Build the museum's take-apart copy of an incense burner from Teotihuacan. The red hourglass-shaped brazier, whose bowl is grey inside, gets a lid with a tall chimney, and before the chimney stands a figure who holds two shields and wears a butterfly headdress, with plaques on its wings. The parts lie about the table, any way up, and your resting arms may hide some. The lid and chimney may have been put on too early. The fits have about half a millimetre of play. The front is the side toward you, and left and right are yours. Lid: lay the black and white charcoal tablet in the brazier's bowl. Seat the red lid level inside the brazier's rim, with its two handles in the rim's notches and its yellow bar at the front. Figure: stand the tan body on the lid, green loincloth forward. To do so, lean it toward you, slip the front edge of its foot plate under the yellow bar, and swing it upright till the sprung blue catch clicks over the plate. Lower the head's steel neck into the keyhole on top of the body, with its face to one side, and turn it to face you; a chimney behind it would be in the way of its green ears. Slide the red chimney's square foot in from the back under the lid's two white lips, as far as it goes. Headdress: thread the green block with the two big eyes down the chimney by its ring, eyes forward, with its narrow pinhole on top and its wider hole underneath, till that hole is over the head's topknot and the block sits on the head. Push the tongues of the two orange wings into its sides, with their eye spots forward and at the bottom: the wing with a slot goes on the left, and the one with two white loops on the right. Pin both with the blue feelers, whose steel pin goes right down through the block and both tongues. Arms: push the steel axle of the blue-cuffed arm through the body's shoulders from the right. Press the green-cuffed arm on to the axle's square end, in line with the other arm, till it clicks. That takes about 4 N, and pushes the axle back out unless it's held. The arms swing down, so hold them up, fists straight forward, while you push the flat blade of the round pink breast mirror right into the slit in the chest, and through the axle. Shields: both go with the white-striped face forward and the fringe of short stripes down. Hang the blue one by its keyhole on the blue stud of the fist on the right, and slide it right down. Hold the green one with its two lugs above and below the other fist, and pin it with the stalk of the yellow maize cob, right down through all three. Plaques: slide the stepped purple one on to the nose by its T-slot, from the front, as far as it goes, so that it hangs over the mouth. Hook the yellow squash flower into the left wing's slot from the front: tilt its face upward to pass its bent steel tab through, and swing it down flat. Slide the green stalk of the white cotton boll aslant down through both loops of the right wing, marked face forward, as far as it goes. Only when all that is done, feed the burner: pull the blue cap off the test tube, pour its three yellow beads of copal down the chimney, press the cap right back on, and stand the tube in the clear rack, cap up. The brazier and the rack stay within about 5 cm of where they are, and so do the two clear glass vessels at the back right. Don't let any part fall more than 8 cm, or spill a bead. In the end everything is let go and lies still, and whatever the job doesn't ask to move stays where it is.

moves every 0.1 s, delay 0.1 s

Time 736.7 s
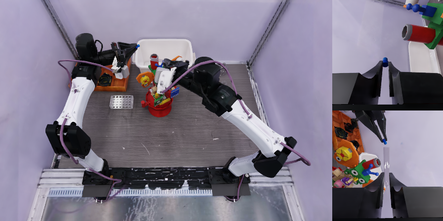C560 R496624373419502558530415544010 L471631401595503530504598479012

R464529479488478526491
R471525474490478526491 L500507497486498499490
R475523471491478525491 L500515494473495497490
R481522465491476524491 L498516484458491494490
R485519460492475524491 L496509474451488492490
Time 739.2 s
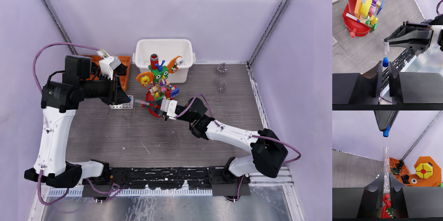C560 R479658351404479519528450582010 L465643346569557544570459441012

L502493499503501498490
L502493499503501499490
L502493500503501499490
L502494501
L501494502
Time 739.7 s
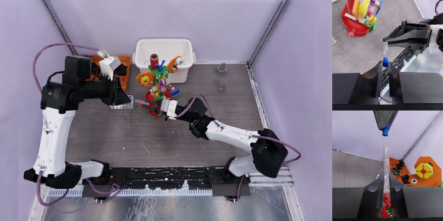C560 R479658351404479519528450582010 L465642345570556544570460441012

L501495502
L501497502
L500499501
L500500501
hold
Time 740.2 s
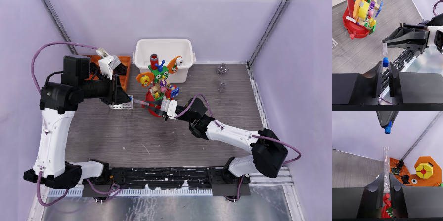C560 R479658351404479519528450582010 L465641346570555545569460440012

hold
L502503501501499499490
L503505501
L504508501502498498490
L504512501502498499490
L504513503502497499490
L504513505503496500490
